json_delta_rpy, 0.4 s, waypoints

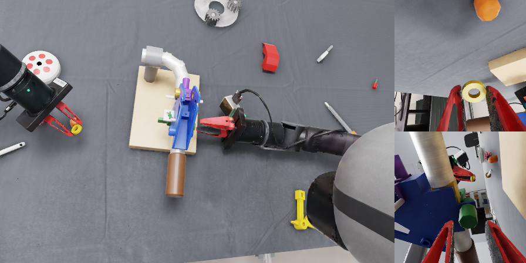R 367 12 90, 9 99 7, -22 9 -97, 26. L 373 289 92, -30 -55 -78, 76 -63 15, 21. Camera 153 198 700, 31 -25 -92, -10 -97 24

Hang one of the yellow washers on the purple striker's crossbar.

{"right": {"position": {"x": 0.1, "y": -0.1, "z": 0.0}, "grip": 0.28}, "left": {"position": {"x": -6.4, "y": -86.6, "z": 24.7}, "rotation": {"roll": -16.4, "pitch": 19.1, "yaw": 9.6}, "grip": 0.00}}
